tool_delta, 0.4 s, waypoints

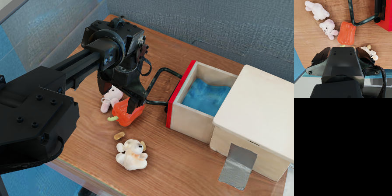R -50 511 373, -15 99 4, 79 15 -59, 56. Camera 603, 0 81 59, 100 0 0

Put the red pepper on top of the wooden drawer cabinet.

R523517505507506517500
